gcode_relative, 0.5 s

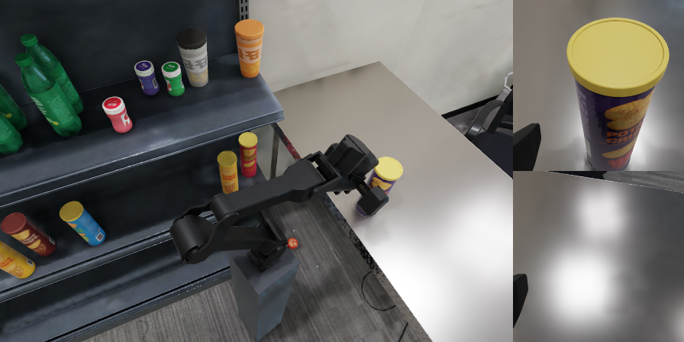R 354 -251 548, 74 0 -67, 0 -100 0, 86. L 290 206 460, 83 -13 -55, -15 -99 1, 86. Camera -209 10 1139, 35 46 -82, 80 -60 0

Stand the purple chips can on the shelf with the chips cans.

T1 G91 G1 X0.0 Y0.0 Z0.0 A0.0 B0.0 C0.0 S86.0
T2 G91 G1 X55.0 Y-9.0 Z-35.0
